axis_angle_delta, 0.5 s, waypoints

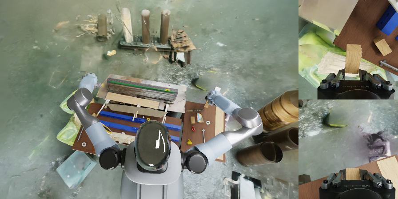R 565 -494 533, 36 -20 -91, -46 -89 1, 31. L 519 595 565, -15 40 -90, -95 -32 1, 32. Camera -101 0 1794, 46 3 -88, 4 -100 -2

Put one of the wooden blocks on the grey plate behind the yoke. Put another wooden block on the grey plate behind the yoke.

right position: 9.1 11.2 7.1; rotation: -0.07 -0.40 0.92 5.5; gripper: 0.0
left position: 1.2 -1.4 15.0; rotation: 0.14 -0.14 -0.98 5.5; gripper: 0.0
